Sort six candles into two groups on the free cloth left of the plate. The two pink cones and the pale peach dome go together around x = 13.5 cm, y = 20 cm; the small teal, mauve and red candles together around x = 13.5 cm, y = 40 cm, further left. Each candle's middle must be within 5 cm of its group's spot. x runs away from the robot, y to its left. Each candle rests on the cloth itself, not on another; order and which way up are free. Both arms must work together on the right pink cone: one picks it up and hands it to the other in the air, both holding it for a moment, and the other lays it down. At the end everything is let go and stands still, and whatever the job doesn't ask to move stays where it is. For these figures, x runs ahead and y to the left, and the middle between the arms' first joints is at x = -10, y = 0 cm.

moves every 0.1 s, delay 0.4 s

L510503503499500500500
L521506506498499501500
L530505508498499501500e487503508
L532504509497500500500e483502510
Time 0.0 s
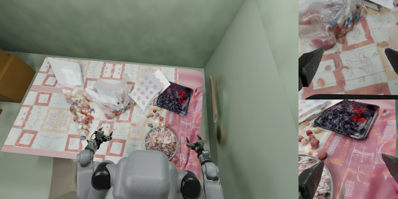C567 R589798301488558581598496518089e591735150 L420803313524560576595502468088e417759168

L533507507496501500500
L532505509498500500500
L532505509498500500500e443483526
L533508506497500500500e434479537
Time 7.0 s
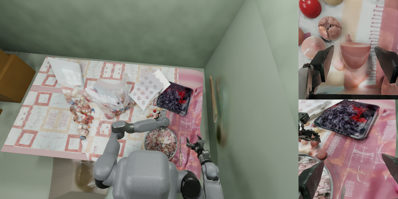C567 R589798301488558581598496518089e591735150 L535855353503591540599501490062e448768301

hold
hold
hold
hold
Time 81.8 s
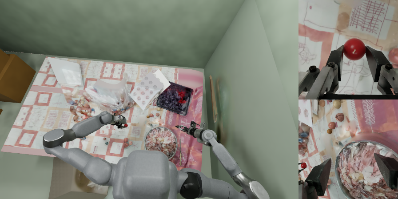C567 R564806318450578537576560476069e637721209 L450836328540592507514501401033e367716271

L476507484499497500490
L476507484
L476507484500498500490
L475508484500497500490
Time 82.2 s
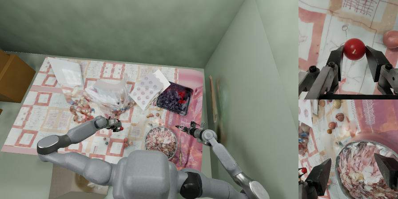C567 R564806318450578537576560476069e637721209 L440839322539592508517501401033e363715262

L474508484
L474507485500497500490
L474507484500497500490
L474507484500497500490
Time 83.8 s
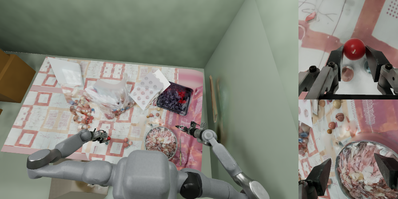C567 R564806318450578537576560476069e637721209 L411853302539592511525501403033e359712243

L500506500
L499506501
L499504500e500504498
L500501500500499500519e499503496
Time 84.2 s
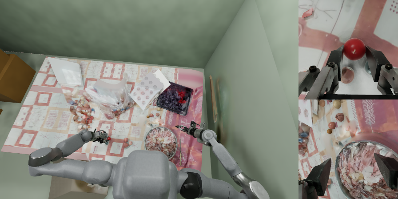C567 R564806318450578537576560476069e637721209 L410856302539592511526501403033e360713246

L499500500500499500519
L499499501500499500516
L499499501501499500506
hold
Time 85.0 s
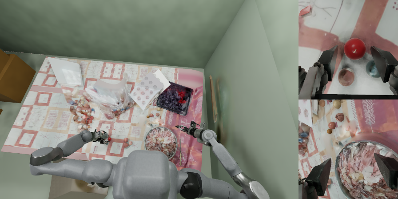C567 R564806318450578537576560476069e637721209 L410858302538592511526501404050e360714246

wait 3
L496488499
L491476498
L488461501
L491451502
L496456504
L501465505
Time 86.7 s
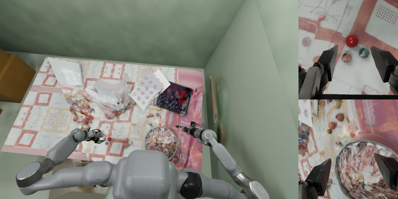C567 R564806318450578537576560476069e637721209 L406835300539591512527501404050e359706227

hold
hold
hold
hold
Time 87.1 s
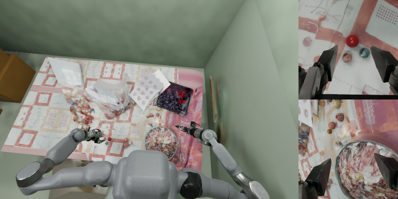C567 R564806318450578537576560476069e637721209 L406835301539592512527501404050e359706227

hold
hold
hold
hold
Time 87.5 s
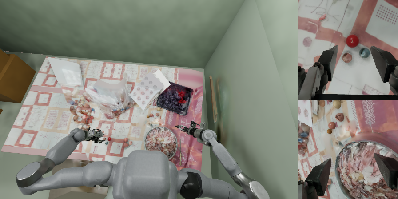C567 R564806318450578537576560476069e637721209 L406835301539592512527501404050e359706227

hold
hold
hold
hold
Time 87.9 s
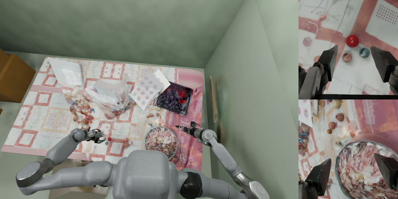C567 R564806318450578537576560476069e637721209 L406835301539592512527501404050e359706227

done
